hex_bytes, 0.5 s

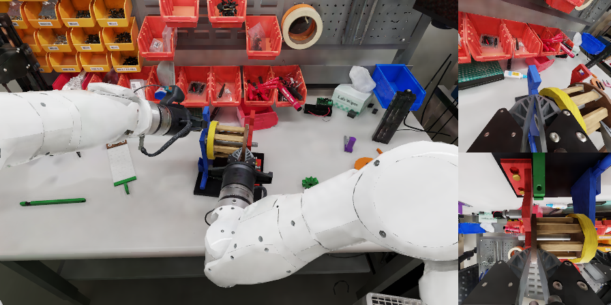R 37 506 468, 14 19 97, -99 0 15, 9. L -74 508 558, 52 63 59, 85 -29 -44, 0. Camera 672, 0 74 67, 100 0 0

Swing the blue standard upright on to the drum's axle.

800800800800800800FFF80A85E82A800800800FFF
